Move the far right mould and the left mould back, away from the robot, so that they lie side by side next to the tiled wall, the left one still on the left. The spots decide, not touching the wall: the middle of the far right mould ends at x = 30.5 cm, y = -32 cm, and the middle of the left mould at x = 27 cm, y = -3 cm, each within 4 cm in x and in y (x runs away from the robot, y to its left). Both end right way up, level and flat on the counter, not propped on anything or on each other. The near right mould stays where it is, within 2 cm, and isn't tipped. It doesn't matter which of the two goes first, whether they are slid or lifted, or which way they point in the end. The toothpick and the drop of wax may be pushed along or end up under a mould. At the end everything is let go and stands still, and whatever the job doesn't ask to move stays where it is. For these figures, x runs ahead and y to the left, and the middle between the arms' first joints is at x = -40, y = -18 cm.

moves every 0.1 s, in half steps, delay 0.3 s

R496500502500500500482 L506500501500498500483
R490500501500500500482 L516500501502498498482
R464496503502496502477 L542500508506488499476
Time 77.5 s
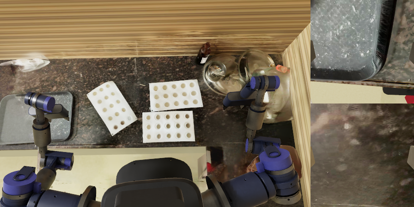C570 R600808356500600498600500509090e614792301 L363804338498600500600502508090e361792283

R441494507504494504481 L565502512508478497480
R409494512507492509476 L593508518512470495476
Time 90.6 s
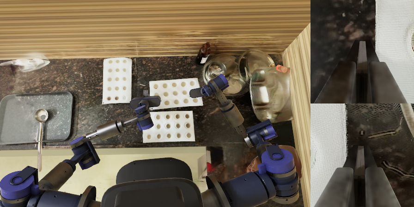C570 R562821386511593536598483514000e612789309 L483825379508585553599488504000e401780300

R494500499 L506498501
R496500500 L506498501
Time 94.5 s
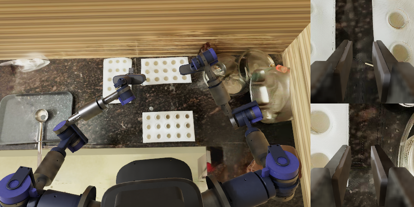C570 R549806410512592536598483512035e593776328 L463805401514584553599486496035e383769315

R503480464500500500530 L485482463500500500531e497518484
R504492482500500500523e495508492 L494492481500500500524
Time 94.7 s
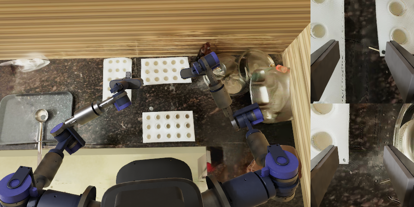C570 R549802403512592537598483512059e594778326 L460802393514584553599486496059e380771312

R501498492500500500506e495506492 L497498492500500500506
hold
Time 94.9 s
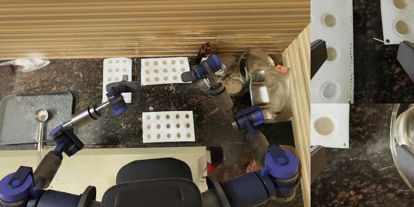C570 R550800398512593536598483512084e595779326 L457799389514584553599486497084e378773311

hold
hold
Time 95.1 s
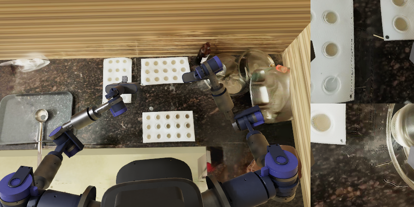C570 R551799398512592536598483511090e595779325 L457799388514584553599486496090e378773310

hold
hold
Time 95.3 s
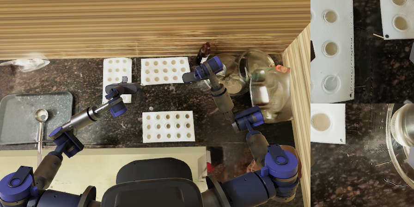C570 R551799398512592536598483511090e595779325 L457799388514584553599486496090e378773310

hold
hold
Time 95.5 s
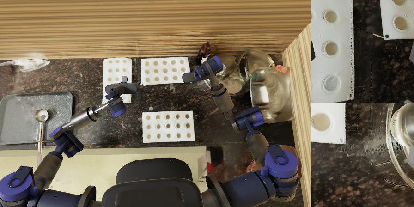C570 R551799398512592536598483511090e595779325 L457799388514584553599486496090e378773310

hold
hold
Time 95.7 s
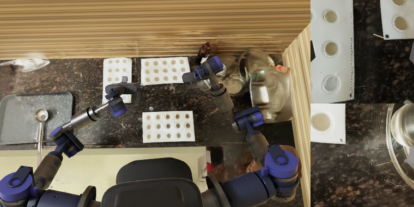C570 R551799398512592536598483511090e595779325 L457799388514584553599486496090e378773310

hold
hold
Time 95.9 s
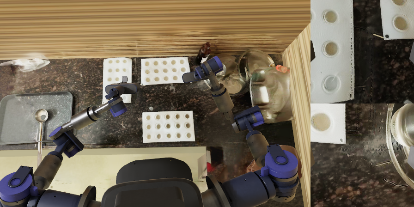C570 R551799398512592536598483511090e595779325 L457799388514584553599486496090e378773310

hold
hold
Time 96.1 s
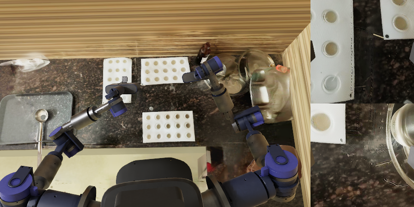C570 R551799398512592536598483511090e595779325 L457799388514584553599486496090e378773310

hold
hold
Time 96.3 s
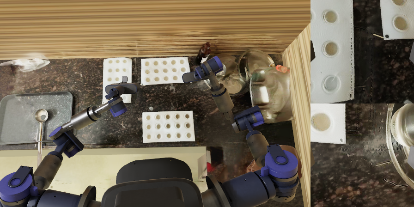C570 R551799398512592536598483511090e595779325 L457799388514584553599486496090e378773310

done
